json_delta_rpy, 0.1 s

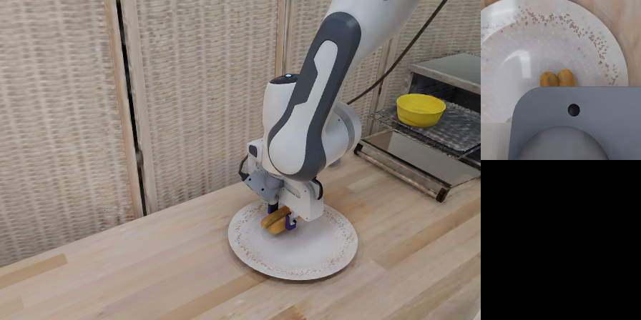R 436 69 38, -2 0 -100, 100 0 -2, 48. Camera -91 517 566, 73 -47 -50, -54 -84 1

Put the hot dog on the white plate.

{"arm": {"position": {"x": 0.4, "y": -0.2, "z": -2.2}, "grip": 0.53}}
